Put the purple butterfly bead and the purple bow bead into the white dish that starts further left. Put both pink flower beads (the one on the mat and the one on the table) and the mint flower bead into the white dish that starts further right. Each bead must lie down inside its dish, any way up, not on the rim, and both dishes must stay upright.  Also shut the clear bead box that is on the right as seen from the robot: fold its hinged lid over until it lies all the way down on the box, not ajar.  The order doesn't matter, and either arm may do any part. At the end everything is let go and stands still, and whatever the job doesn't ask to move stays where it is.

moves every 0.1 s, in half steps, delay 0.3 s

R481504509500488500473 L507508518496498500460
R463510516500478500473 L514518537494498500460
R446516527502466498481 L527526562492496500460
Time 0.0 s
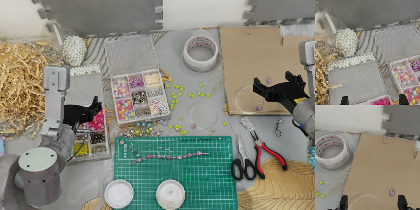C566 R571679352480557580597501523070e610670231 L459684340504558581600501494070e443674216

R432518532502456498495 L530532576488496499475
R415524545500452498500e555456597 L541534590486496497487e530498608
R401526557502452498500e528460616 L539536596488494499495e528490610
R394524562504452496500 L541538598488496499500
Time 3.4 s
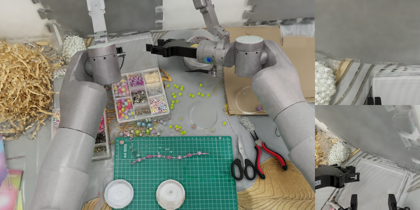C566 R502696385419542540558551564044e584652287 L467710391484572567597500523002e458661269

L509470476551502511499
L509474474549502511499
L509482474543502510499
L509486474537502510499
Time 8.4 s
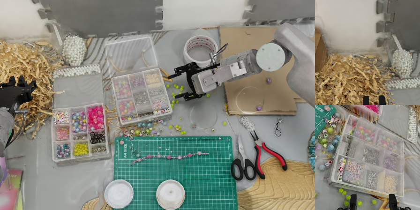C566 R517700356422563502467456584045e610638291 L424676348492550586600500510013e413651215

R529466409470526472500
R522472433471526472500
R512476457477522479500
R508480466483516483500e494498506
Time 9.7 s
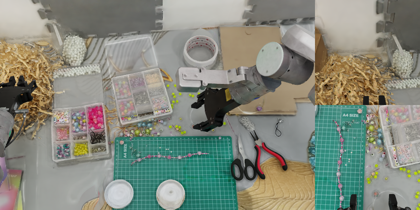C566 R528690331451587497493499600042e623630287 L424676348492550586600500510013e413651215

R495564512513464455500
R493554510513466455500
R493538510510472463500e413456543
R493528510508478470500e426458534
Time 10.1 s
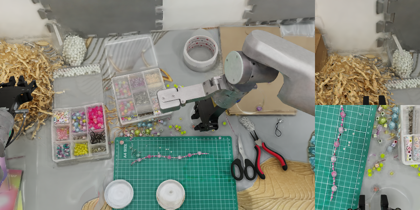C566 R529703332475597496475498597022e613627295 L424676348492550586600500510013e413651215

R499510516509488484500
R496500508504494496500
hold
hold
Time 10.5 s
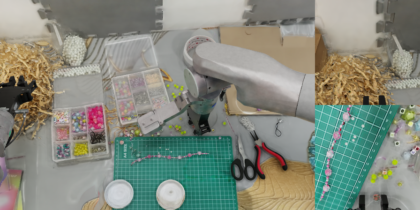C566 R529711333500600499458501591022e598621302 L424676348492550586600500510013e413651215

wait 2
R504512504
R504524506502502498500
R504526502
R500518496
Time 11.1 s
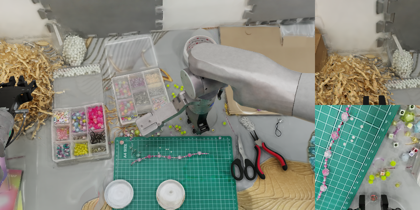C566 R529711334500600500457500590022e597621303 L424676348492550586600500510013e413651215

R500510498498500500485e494486506
R500508498498498500485e492482506
R502504500500498498490
hold
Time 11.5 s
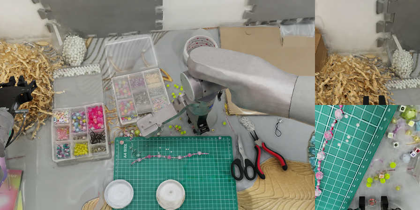C566 R529714334500600500458500591019e596622302 L424676348492550586600500510013e413651215

R502490498
R502476498
R496460494500494500500
R493450490502486502500e506450508
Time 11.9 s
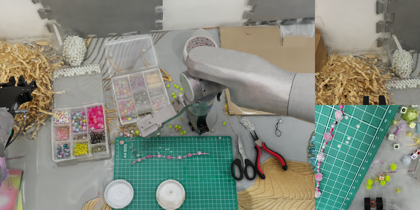C566 R529715334501600500458500591008e595619303 L424676348492550586600500510013e413651215

R482458459502478502500e502450508
R478470437502472498500
R462486396500468500500
R451496373500468500500
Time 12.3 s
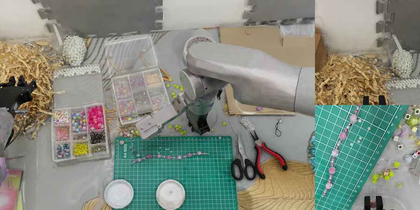C566 R528708331500600500452500588008e596614304 L424676348492550586600500510013e413651215

R448500359500468500500
R448500359498468500500
R458506383498468500500
R467512412498468502500
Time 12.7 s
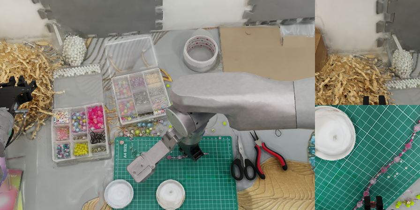C566 R521705311501600501436500577008e593611305 L424676348492550586600500510013e413651215

R479520441500474500500
R484524457500480500500e468502500
R491516475498488500500e480498501
R498504492
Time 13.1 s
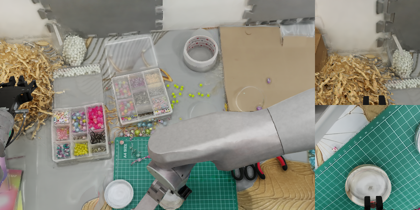C566 R513707290500600501420500560008e585613306 L424676348492550586600500510013e413651215

hold
hold
hold
R500508498
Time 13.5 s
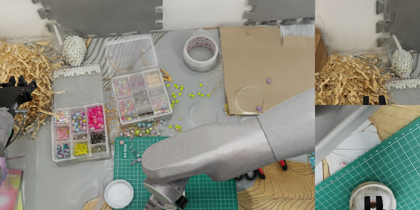C566 R512709287500600500417500556008e582613306 L424676348492550586600500510013e413651215

R498518496
R498520494
R498518494
R498510498500500502514
R498504498500500502514
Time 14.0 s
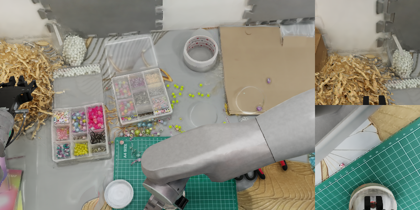C566 R512711287501600500417501556008e582614305 L424676348492550586600500510013e413651215

R500500498500500500511
R498500498
hold
hold
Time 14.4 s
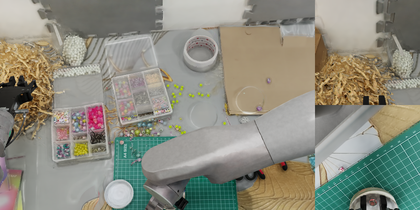C566 R512713287500600500417500556019e581615305 L424676348492550586600500510013e413651215

hold
R500484500
R500470500
R509456515502496502500
R522452529502494500500
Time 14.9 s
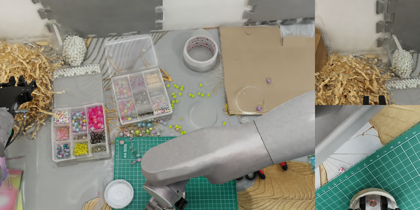C566 R512712287500600500417500556021e582614305 L424676348492550586600500510013e413651215

R547468559502490500500
R564486582502486500500
R586496601502486498500
R596498612502488500500
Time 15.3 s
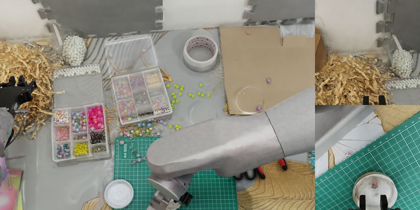C566 R515705290500600500415500552021e586609306 L424676348492550586600500510013e413651215

R600498618502488500500
R600498618502488498500
R598496618502488498500
R598498616502490500500
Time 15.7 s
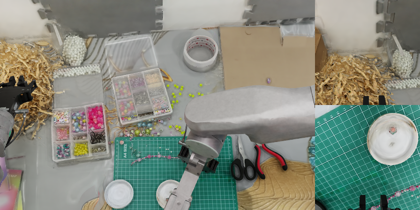C566 R530704308500600499409500541021e600602304 L424676348492550586600500510013e413651215

R598498616502490500500
R598498614502488500500
R598498614502488500500
R598498614502488498500
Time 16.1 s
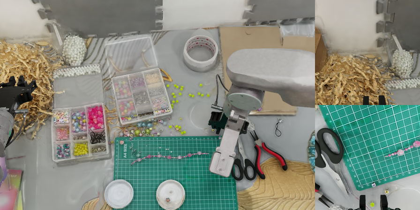C566 R549704330500600499405500530021e610599301 L424676348492550586600500510013e413651215

R592500605502488498500
R585502597500488500500
R566510576500486500500
R551518557500486498500
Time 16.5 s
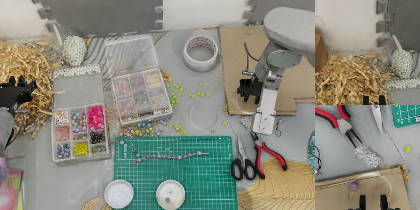C566 R568704352500600500402500519021e613600300 L424676348492550586600500510013e413651215

R526528530500488500500
R515532517500492500500
R506522504
R500508500
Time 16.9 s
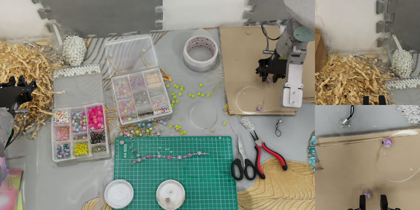C566 R580706366500600501400500508021e608604302 L424676348492550586600500510013e413651215

hold
hold
hold
R500512500
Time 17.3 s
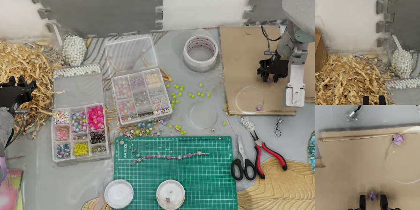C566 R581709367500600500400500506021e606607302 L424676348492550586600500510013e413651215

R500524502
R500524500
R500518498
R500510498498500500485
R500506500500500500485
R500504498500500500491
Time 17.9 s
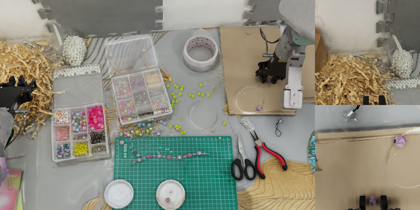C566 R581713367500600500400500506021e605609303 L424676348492550586600500510013e413651215

hold
R500490498
R500478498
R494462496
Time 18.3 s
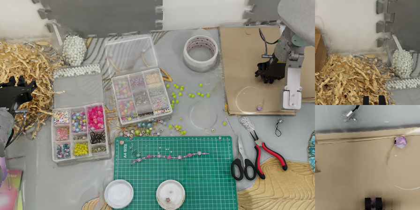C566 R581713368500600500400500506006e605610303 L424676348492550586600500510013e413651215

R486456491500504502506
R461466474500508504500
R444478459502508504500e516464495
R417490435500506504500e512468495
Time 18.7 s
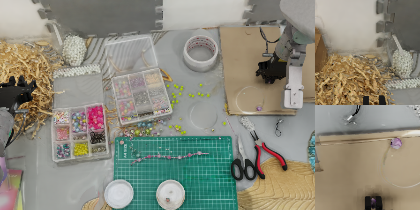C566 R580709366500600499400500506006e606607302 L424676348492550586600500510013e413651215

R406492423500508502500
R393494414500508504500
R393496414500506504500
R393496414498506504500
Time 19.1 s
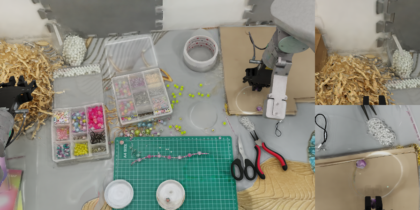C566 R568706356498600500401498514006e609601301 L424676348492550586600500510013e413651215

R391496412498506504500
R391498412500506504500
R391500410500504504500e461522512
R393500408498504504500e455528514
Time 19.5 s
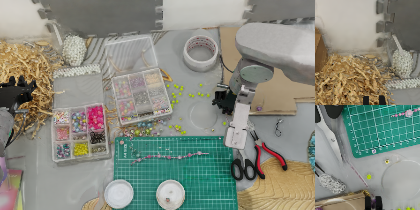C566 R547705340495600500402495521006e607600302 L424676348492550586600500510013e413651215

R391502408496506504500
R391502408498506504500
R391502408498506504500
R391500406498506504500
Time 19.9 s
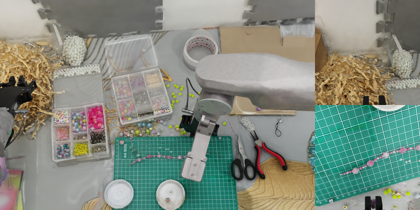C566 R526705323493600500404493527006e598603304 L424676348492550586600500510013e413651215

R391500406498506504500
R389500406498506504500
R391502408498506504500
R412506425498506504500
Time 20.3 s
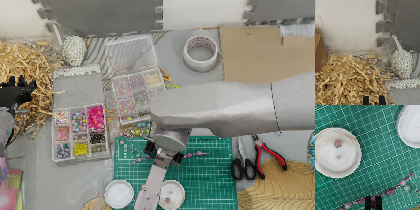C566 R502705304490599500407491534006e581608306 L424676348492550586600500510013e413651215

R431512440498508504500
R456518461500508504500e469544484
R468522470500504504500e481544487
R487518481
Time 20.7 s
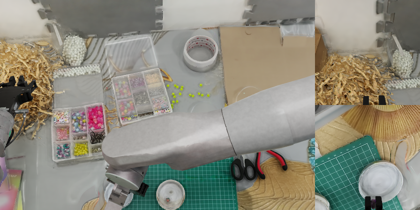C566 R485706290488599500409489540006e567614304 L424676348492550586600500510013e413651215

R494506494
hold
hold
hold
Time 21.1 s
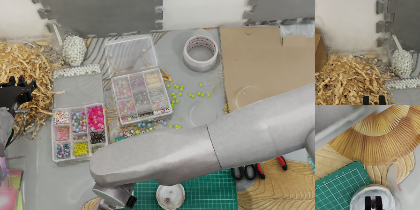C566 R481709286486599500410488541006e564619302 L424676348492550586600500510013e413651215

R498508508
R499516512
R502518508
R502516502
R502510500500502500514e504518496
R500504498500502500513e504514496
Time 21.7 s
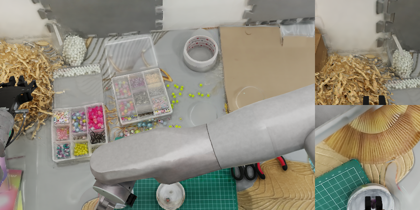C566 R481711288486599500410487542006e564620302 L424676348492550586600500510013e413651215

R500502496498502500510
hold
hold
hold
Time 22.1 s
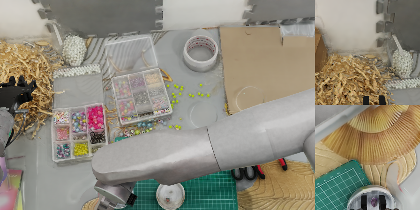C566 R481712288486599501410487542018e564622301 L424676348492550586600500510013e413651215

hold
R502484500
R502470500
R499458520500502500500
R500456538502506500500
R502472576504512500500
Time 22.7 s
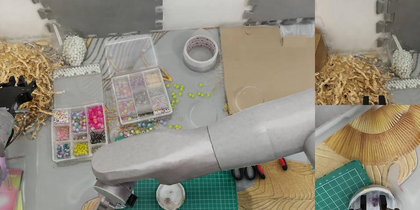C566 R481710287486599500410488543018e565621302 L424676348492550586600500510013e413651215

R504488602502516500500
R507498623502518500500
R507500627504518500500
R506510603504518500500
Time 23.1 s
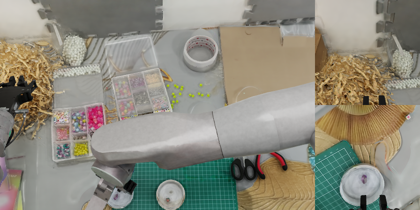C566 R481705297486599500412488547018e566618303 L424676348492550586600500510013e413651215

R504516574502518500500
R498524538500512500500
R497528520500510500500
R498520506
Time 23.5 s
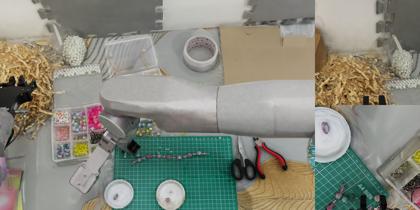C566 R483706318487599504419487557018e566617303 L424676348492550586600500510013e413651215

R500508502
hold
hold
hold
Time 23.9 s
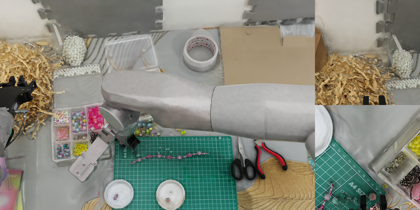C566 R483710322487599504422487562018e564620302 L424676348492550586600500510013e413651215

R498510500
R496520500502498500500
R498520498
R500514498
R500510500500500500488
R500508502500500500488
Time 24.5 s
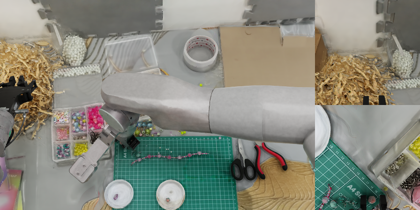C566 R482712322487599505422487561018e564621301 L424676348492550586600500510013e413651215

R500504500500500500492
hold
R500490500
R500478500
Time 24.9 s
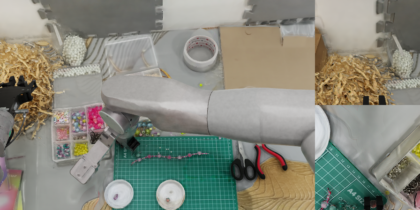C566 R482713322487599505422487561008e564622301 L424676348492550586600500510013e413651215

R504464496500496498500
R510456493500494498500
R530464474500492496500
R548474459500488494500
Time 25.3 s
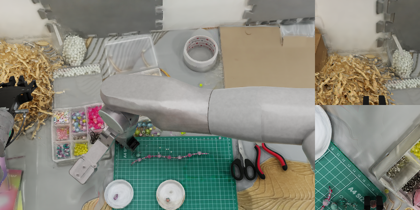C566 R482711322487599504421487561008e564621302 L424676348492550586600500510013e413651215

R574488434498486492500
R588496423498488492500
R597500413498488492500
R595500413498486492500
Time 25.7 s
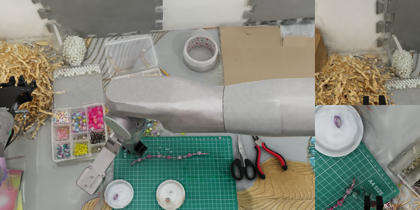C566 R489705315490599503417490555008e571616304 L424676348492550586600500510013e413651215

R576504430498486492500
R559510449498488492500e522476503
R538516468500490494500e504478502
R527518481500490494500
